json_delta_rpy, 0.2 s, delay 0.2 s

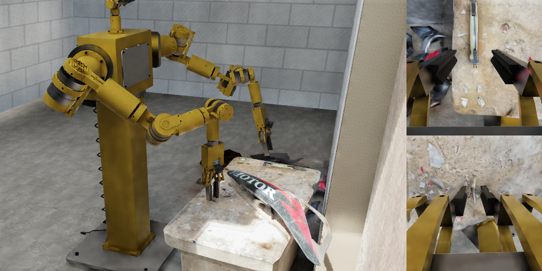R 409 -111 24, 0 0 -100, -50 -86 0, 25. L 543 313 74, 26 0 -96, -1 -100 0, 59. Camera 941 -1677 886, -32 88 -34, 94 34 0

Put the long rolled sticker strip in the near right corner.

{"right": {"position": {"x": 0.0, "y": 0.0, "z": -1.8}, "grip": 0.29}, "left": {"grip": 0.66}}
